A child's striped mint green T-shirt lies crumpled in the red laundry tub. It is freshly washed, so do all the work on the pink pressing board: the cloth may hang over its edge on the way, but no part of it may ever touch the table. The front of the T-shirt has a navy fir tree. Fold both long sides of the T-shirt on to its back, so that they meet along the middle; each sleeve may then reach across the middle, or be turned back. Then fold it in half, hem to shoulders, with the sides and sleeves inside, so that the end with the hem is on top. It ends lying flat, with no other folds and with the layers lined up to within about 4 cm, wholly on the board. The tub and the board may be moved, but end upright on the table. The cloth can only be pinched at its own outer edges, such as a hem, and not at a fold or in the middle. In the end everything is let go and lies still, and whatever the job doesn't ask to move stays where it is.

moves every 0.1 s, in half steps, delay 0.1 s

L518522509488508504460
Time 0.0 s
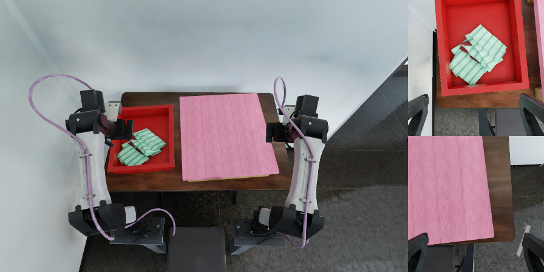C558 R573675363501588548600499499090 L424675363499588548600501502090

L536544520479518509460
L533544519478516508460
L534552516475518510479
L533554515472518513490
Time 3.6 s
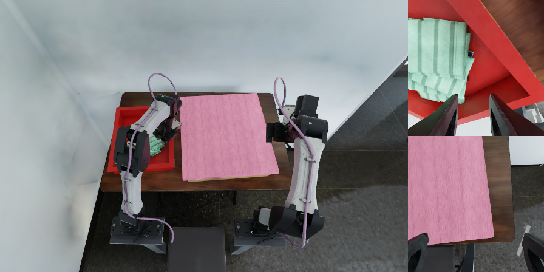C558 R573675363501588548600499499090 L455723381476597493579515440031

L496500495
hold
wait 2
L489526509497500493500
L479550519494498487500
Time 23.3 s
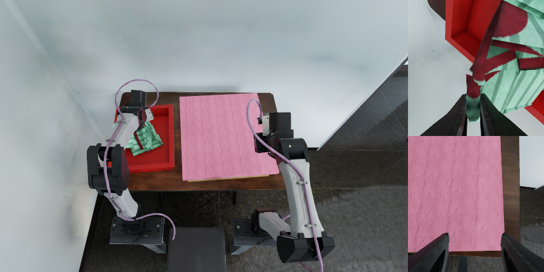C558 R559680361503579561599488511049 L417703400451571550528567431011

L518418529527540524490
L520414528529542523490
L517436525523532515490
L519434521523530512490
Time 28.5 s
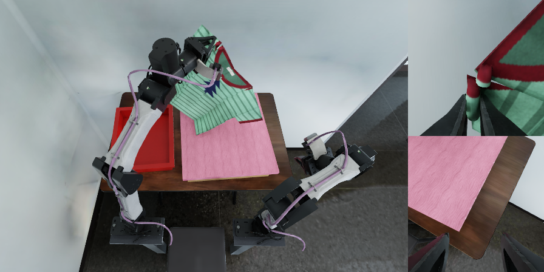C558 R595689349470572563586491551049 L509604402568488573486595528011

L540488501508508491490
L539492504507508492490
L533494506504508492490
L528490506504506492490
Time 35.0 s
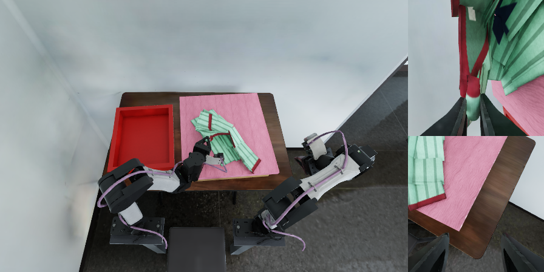C558 R595689349470572563586491551049 L505706374531515594487599489011

L463498473506488485490
L468492479506488485490
L471492480506490485490
L470500478503490487490
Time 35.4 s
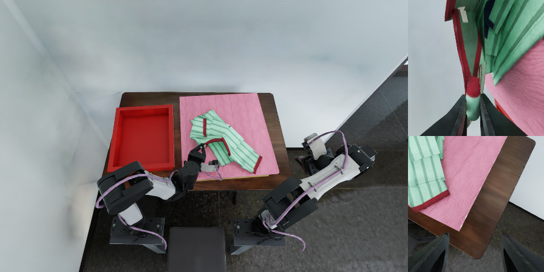C558 R595689349470572563586491551049 L501710368529513595490599489011

L472498481504492489490
L477494488504492489490
L480492491502492490490
L482494491504492492490
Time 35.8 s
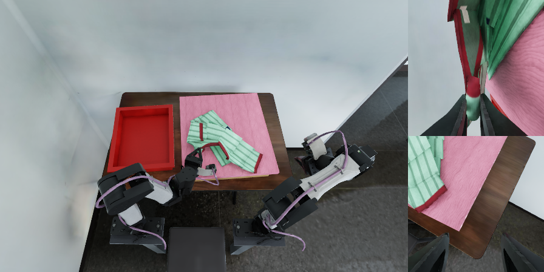C558 R595689349470572563586491551049 L498712365528513595492599489011

L482496491502494493490
L481498489502494493490
L482500491501494494490
L486496496502494493490
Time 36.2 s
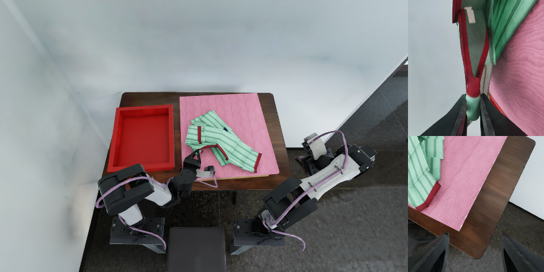C558 R595689349470572563586491551049 L496713364527513595494599489011

L489492499503494495490
L491492502503494495490
L493494501
L493498501
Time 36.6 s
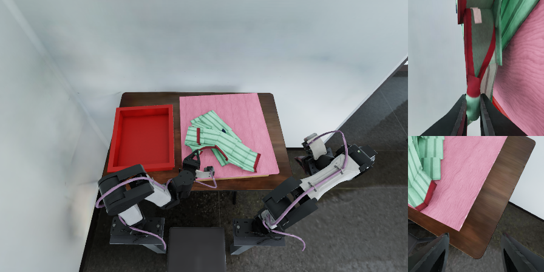C558 R595689349470572563586491551049 L496712363526511596496599490011

L493500501
L493500501
L496502501
hold
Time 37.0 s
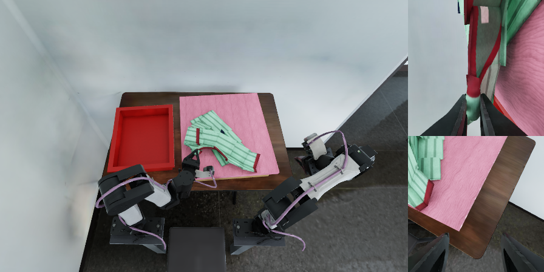C558 R595689349470572563586491551049 L495712363525510596497599490011

hold
hold
hold
hold
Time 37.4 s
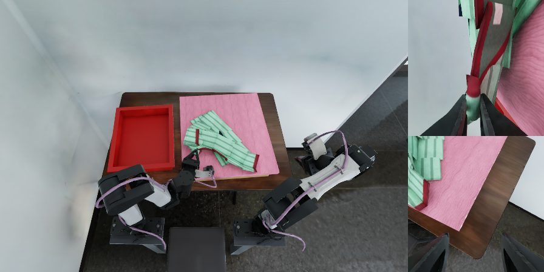C558 R595689349470572563586491551049 L495712363525510596497599490011

hold
hold
hold
hold
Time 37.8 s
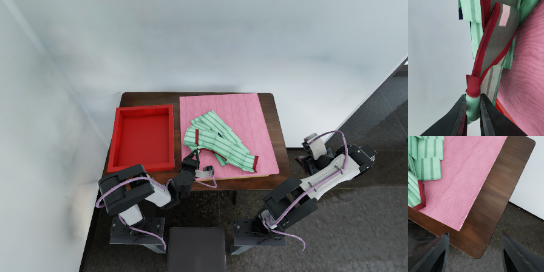C558 R595689349470572563586491551049 L495712363524510596497599490011

hold
hold
hold
hold
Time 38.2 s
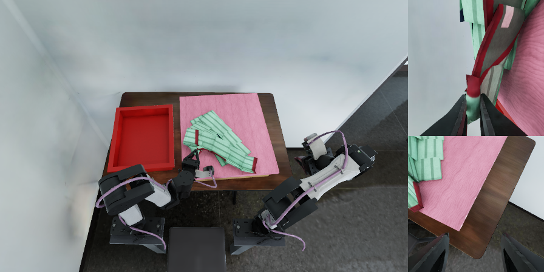C558 R595689349470572563586491551049 L495712363524510596497599490011

hold
hold
hold
hold
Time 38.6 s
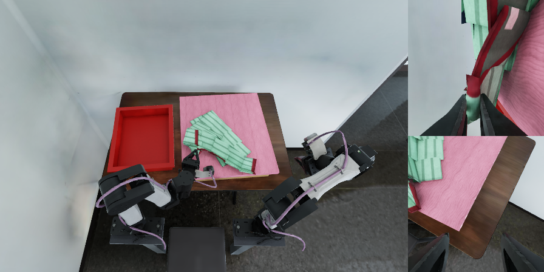C558 R595689349470572563586491551049 L495712363524510596497599490011

hold
hold
hold
hold
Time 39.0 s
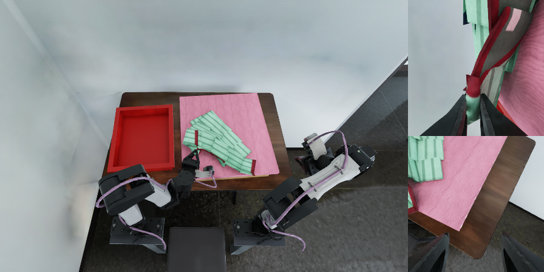C558 R595689349470572563586491551049 L495712363524510596497599490011

hold
hold
hold
hold
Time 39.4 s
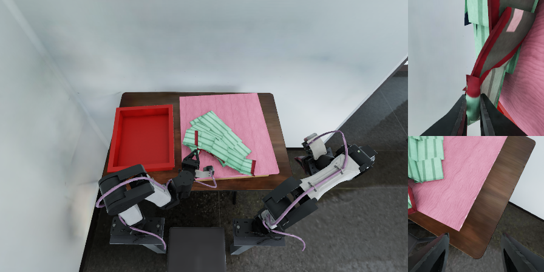C558 R595689349470572563586491551049 L495712363524510596497599490011

hold
hold
hold
hold
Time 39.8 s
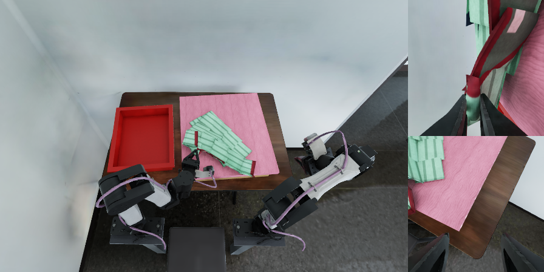C558 R595689349470572563586491551049 L495712363524510596497599490011

hold
hold
hold
hold
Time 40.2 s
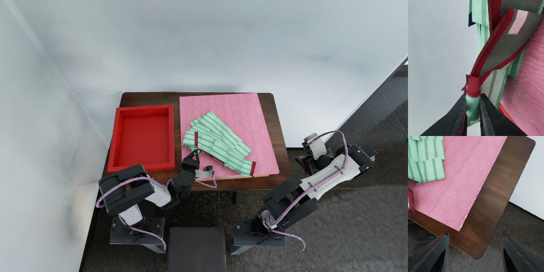C558 R595689349470572563586491551049 L495712363524510596497599490011

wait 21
R481512492490508510495
R465526485483514521495
R451534478474522528500
R446534477471524531500
R443532477468526531500
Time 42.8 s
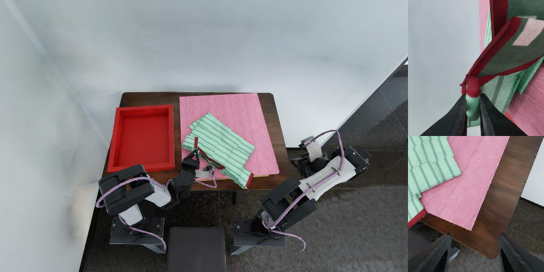C558 R590694346466574558589506545045 L495712363524510596497599490011

R444534475468528533500
R443536474465530533500
R445538473465530533500
R443542474463530530500
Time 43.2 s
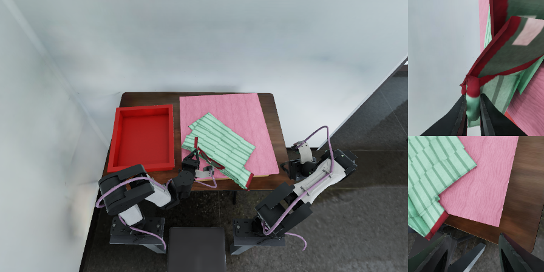C558 R581701343460576551591527531045 L495712363524510596497599490011

R446546474461532529500
R447548476462532526500
R451550478461534521500
R457548481464532519500
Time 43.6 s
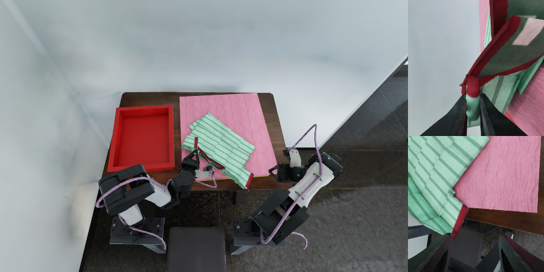C558 R571709339453579541588546512045 L495712363524510596497599490011

R465542485468530515500
R474534487473526511500
R487520493482520507500
R489516496485516504500
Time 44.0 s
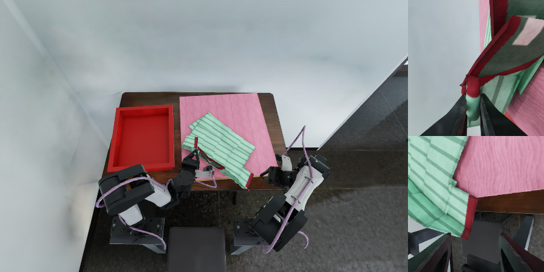C558 R565715336451580534584554494045 L495712363524510596497599490011

R489514496487514503500
R488516494487510503500
R491514495490510503500
R491514495491508502500
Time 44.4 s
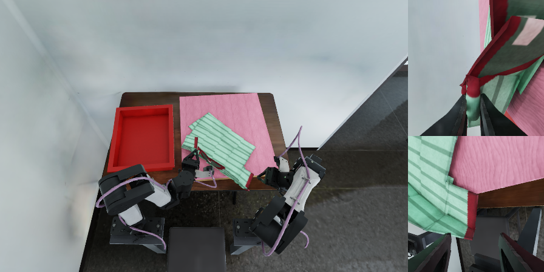C558 R563717335450581531582556486045 L495712363524510596497599490011

R489512496491508502500
R489512496493508501500
R493508498494506499500
R497506500496504498500
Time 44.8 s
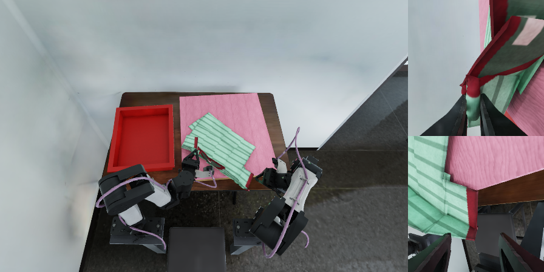C558 R561720334449581529579558481045 L495712363524510596497599490011

hold
hold
hold
hold
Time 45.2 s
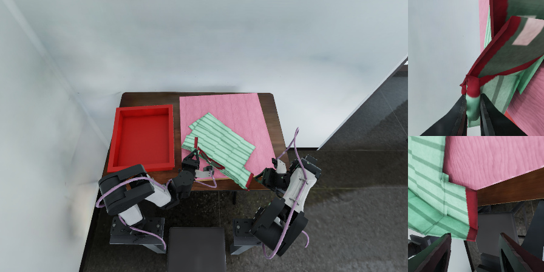C558 R561720335449581529579557479045 L495712363524510596497599490011

hold
hold
hold
hold
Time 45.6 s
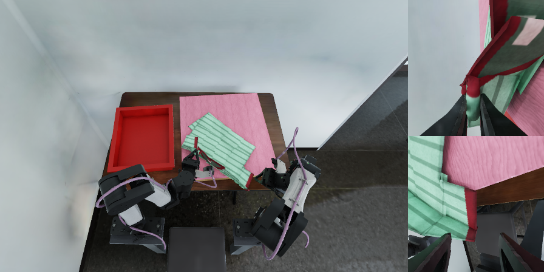C558 R561720335450582529580556479045 L495712363524510596497599490011

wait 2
R485516507
R474530513
R476530514
R486526521503506500500
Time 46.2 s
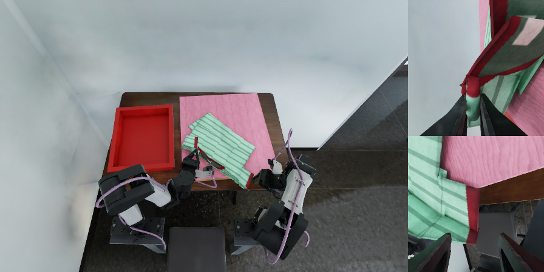C558 R557724334449582526580556481045 L495712363524510596497599490011

R492522525504508499500
R490520523504506499500
R493514521504506499500
R496510521504506499500
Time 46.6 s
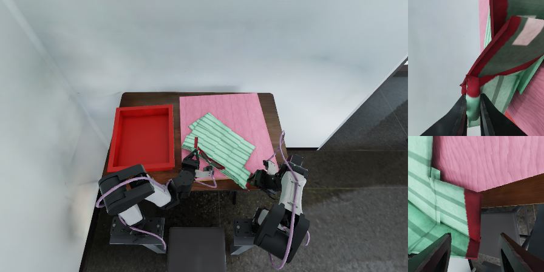C558 R554728336449582527580556479045 L495712363524510596497599490011

R497512518
R495512517
R496512514
R497510515
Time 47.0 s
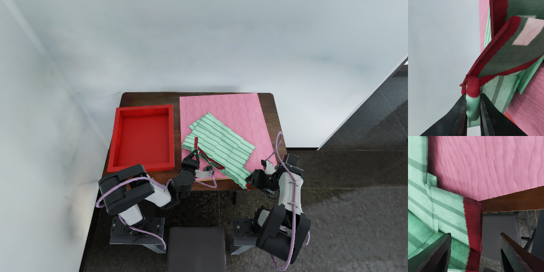C558 R553730337450582527580556479045 L495712363524510596497599490011

R500508513
R503504510
R505502509
R503500507
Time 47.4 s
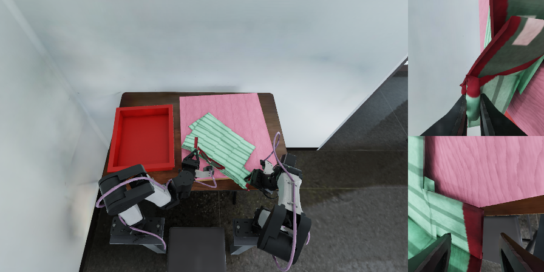C558 R552731338450582528580556478045 L495712363524510596497599490011

R504500505
R504500505
R503500503
hold
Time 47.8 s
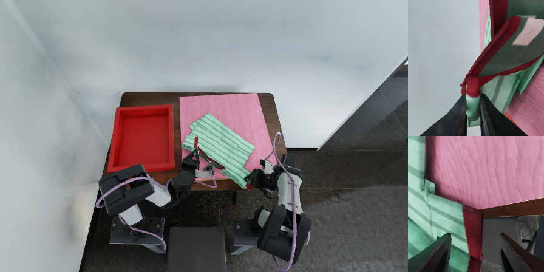C558 R553731338450582529580556479045 L495712363524510596497599490011

R501500502500500500460
R501500502500500500460
R501500502500500500477
R501498502500500500487
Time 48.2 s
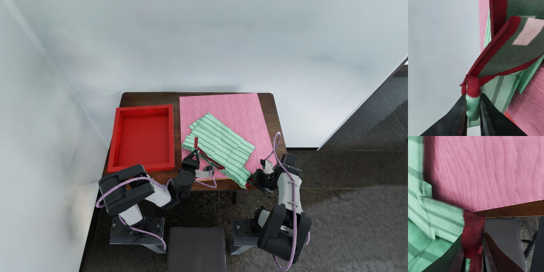C558 R553731339450582529580556478014 L495712363524510596497599490011

R501498502500500500487
R501498502500500500487
hold
hold
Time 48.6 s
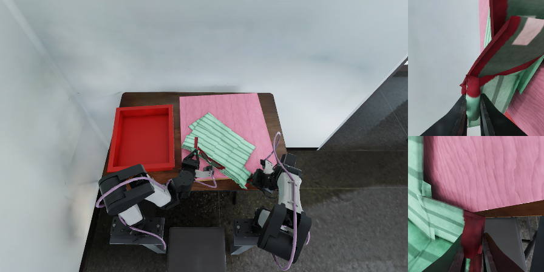C558 R553731339450582529580556478014 L495712363524510596497599490011

hold
hold
hold
hold
R498474514494494492490 L500500500500500500526
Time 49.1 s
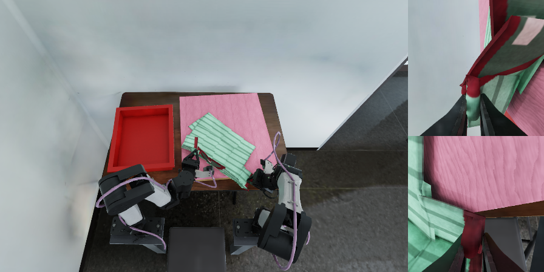C558 R553731339450582529580556478014 L495712363524510596497599490011

R494452525486488483490 L500500500498500501526
R493434536482482474490 L499498496500500500519
R495434532476484470490 L499496493
R499442524474484467490 L496488485
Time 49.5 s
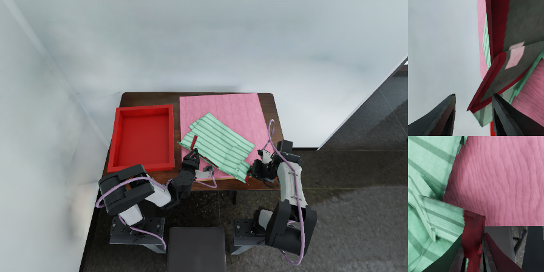C558 R551720347457588521588546487014 L495713363524511596495599489036

R501444520471482464490 L495484478
R501446520476478460490 L489478470
R503444520477476459490 L485476468500498497500
R505448516483474457490 L482474474497500493512
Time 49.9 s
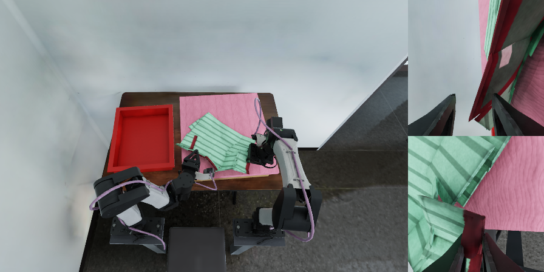C558 R550709355472595509596529497014 L495710360527510596496599490036

R508448517488472456490 L478474479496500488512
R511454514496472457490 L477474490491504482507
R514454514502470458490 L481476495488506479500
R515456516508468455490 L483476501486510476500
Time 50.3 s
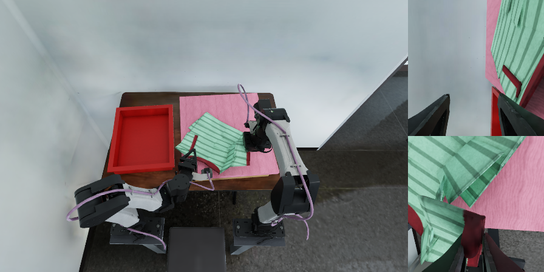C558 R548700361489599508599510511014 L493703357529509595506599489048

R515456522511466456490 L484476505485512471500
R514456527513464456490 L488474507483516470500
R515456532516464456490 L492470506484518467500
R515454534516464456490 L497464505482520465500
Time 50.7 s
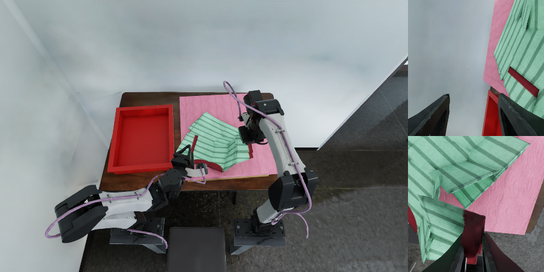C558 R548692366506598516595490528014 L489698359534510594520596482048

R516452536518464455490 L501458507484520464500
R516448539518464455490 L502456506484520464500
R516446539518464455490 L501458504484520464500
R517438537518464452490 L500460503484522464500
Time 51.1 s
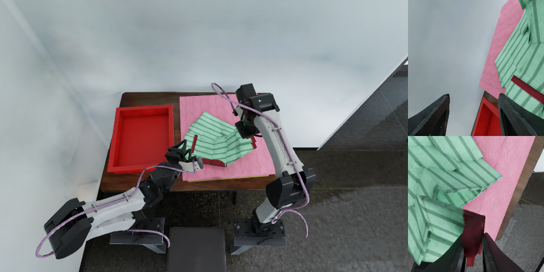C558 R548683373519594529585469543014 L486693361541510591535590474048

R520430538518466452490 L500460503484522464500
R523422535517466451490 L501462502485522466500
R525416534516468449490 L503462500485522466500
R522440521510478458490 L506470498490518475500
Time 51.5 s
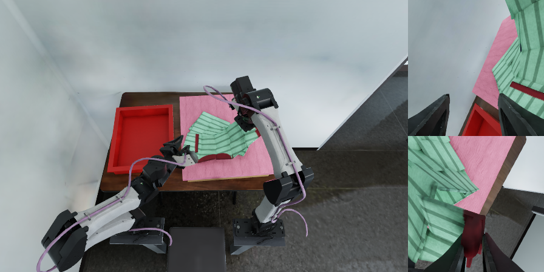C558 R549671379530585544569449552014 L484689363549510587546581465048

R521440519510478458490 L506468498490518475500
R522434521509478457490 L504464499490518475500
R519442521508482462490 L500464500492514478500
R519432523510480461490 L499460498494516477500
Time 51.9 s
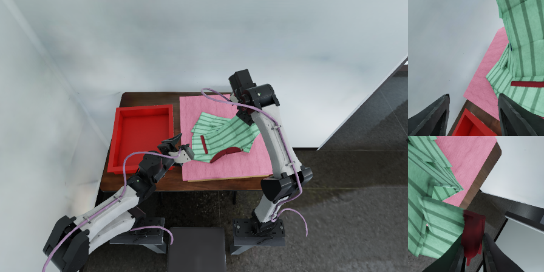C558 R551661382537576553553436555014 L483687364554511583552574457048

R520430522509478457490 L499460498494518474500
R515440522508482462490 L499464498494514477500
R516434523511480460490 L500460497494516477500
R516426526512478457490 L502456499494518474500
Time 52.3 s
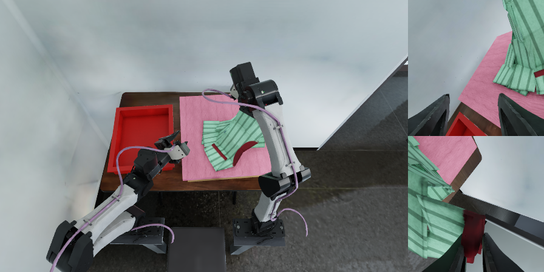C558 R553652384542568560537426557014 L482685365559510580556566450048

R511436527512482464490 L497460500495514478500
R511424532517482463490 L500462500494516477500
R510418535517480461490 L502460499493518475500
R508428532518482468490 L500464500495514478500
